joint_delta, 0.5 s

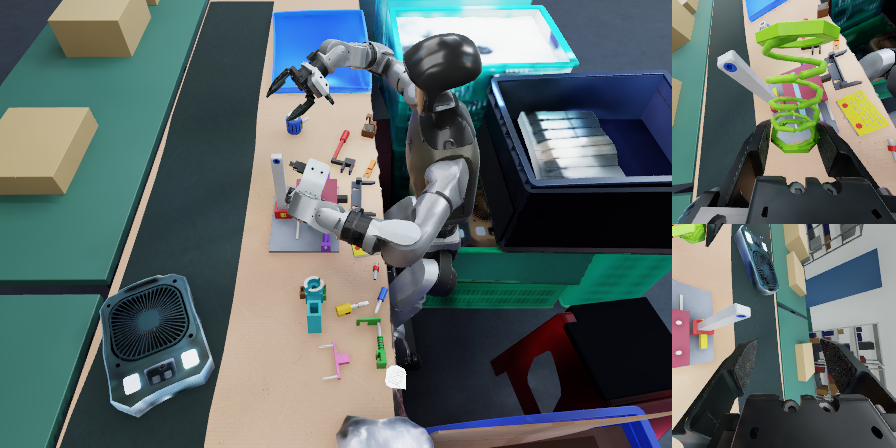R joints -62 -75 17 -28 20 37 46, 343 -102 312, 74 54 -41, 55 -11 83, 68. L joints -84 74 -67 4 -44 -1 -67, 295 75 199, 5 -73 -68, -92 24 -31, 46. Camera 260 737 948, -3 -61 -79, -100 5 0

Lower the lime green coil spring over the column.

R510511489497478509507501 L501478521503432544556454
